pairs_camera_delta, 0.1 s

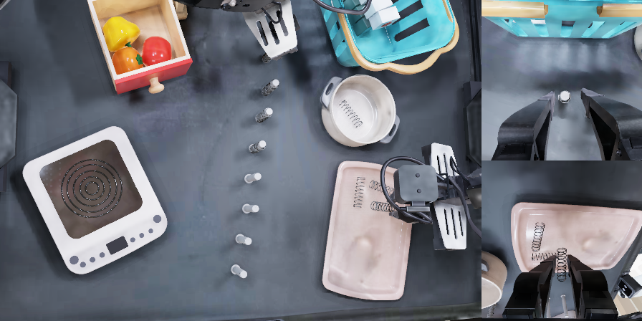R 246 74 725, -50 23 84, -1 96 -27, 14. L 66 -221 706, 39 -12 91, 35 94 -3, 27. Camera 715, 22 -10 -97

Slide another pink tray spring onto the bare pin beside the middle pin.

R: position x=-16 y=-22 z=-3 rotation rx=-0.9 ry=-9.1 rz=-0.4 grip=-14 | L: position x=+13 y=+25 z=-34 rotation rx=+0.9 ry=+4.7 rz=+3.2 grip=+5
